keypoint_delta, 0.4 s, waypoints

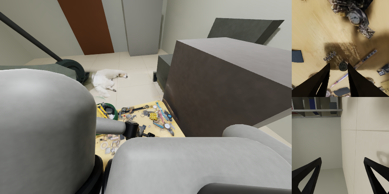R 512 751 -312, 1 11 -99, 1 99 11, 89. L -51 604 191, 2 100 1, -26 1 -97, 36. Base. Camera 629, 0 71 70, 100 -1 0

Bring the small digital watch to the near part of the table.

R500500500 L490463529501501499496499510
